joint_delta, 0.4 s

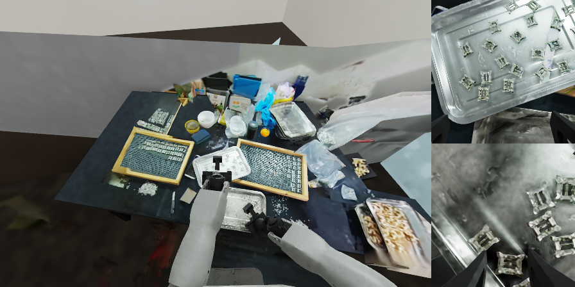R joints 1 -38 50 92 -32 -35 -1, 355 -109 18, 30 36 -89, 64 -76 -9, 37. L joints -3 -4 -17 -89 14 50 -23, 547 45 137, 56 -3 -83, -4 -100 0, 89. Torso joints -100. Base. Camera 160 62 943, 59 -1 -81, -1 -100 1

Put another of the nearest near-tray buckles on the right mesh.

R496500505496498504497501 B500500500
